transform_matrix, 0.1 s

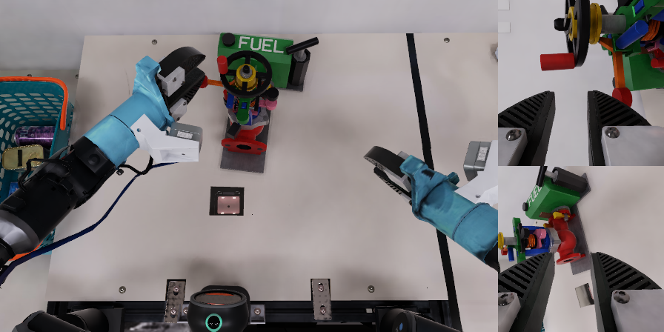R 260 -210 199, 68 44 -58, -29 -57 -77, 31. L 404 71 240, 78 -58 -23, -18 15 -97, 29. Camera 106 -15 709, 28 1 -96, 0 -100 -1
right matrix: 0.674 -0.286 0.681 0.260 -0.690 -0.572 0.443 -0.210 0.263 -0.769 -0.583 0.199; gripper: 0.031
left matrix: -0.596 -0.183 0.782 0.404 -0.803 0.145 -0.578 0.071 -0.008 -0.972 -0.233 0.240; gripper: 0.029

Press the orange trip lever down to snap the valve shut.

left matrix: -0.596 -0.181 0.782 0.406 -0.803 0.145 -0.578 0.071 -0.009 -0.973 -0.232 0.232; gripper: 0.030
